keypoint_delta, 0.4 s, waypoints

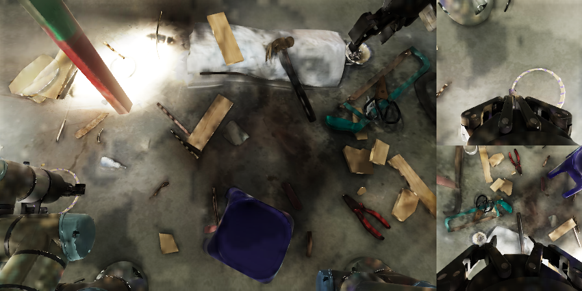R 349 479 381, 0 100 0, -94 0 -35, 76. L -406 710 58, -1 100 0, -100 -1 -2, 2. Camera 770, 0 96 27, 100 0 0

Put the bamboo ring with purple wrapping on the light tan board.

R500500500504500501496499498 L574436572505499508495499497
